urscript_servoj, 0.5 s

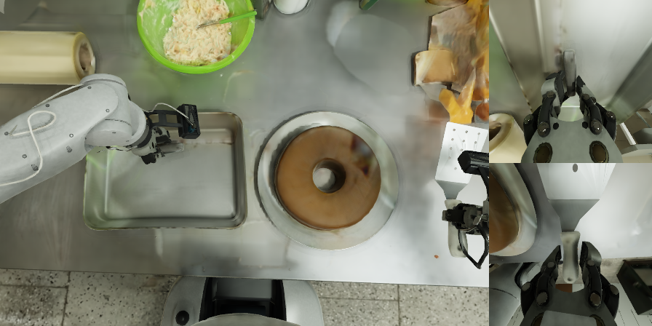R joints 30 10 -30 -123 -7 31 79, 281 -417 103, 9 -1 -100, -10 -100 0, 36. L joints -1 -42 13 -93 14 -32 -62, 414 216 48, -2 -12 -99, -98 -21 4, 18. Camera 244 14 822, 18 1 -98, 4 -100 0
servoj([0.5283, 0.1830, -0.5195, -2.1498, -0.1158, 0.5376, 1.3857]) # right
rq_move(178) # right
servoj([-0.0230, -0.7366, 0.2183, -1.6178, 0.2529, -0.5505, -1.0906]) # left
rq_move(216) # left

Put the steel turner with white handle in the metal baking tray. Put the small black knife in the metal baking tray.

servoj([0.3781, -0.0067, -0.3364, -2.2680, -0.0532, 0.5739, 1.4028]) # right
rq_move(255) # right
servoj([0.0203, -0.7590, 0.2304, -1.5834, 0.2949, -0.5392, -1.0476]) # left
rq_move(169) # left
